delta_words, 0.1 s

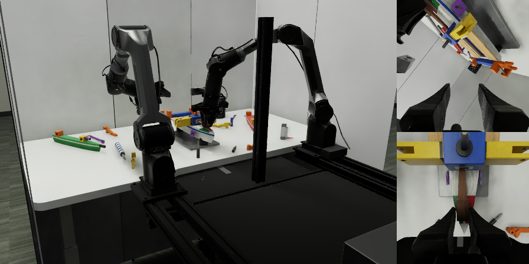R 31 348 1241, -13 96 23, 87 0 49, 17. L -135 264 1306, 67 36 65, -71 57 41, 41. Camera 453, 0 29 96, 100 1 0

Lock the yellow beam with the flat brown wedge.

R up 1 away 4 tipaway 0 close 4 L right 0 tipaway 0 open 1
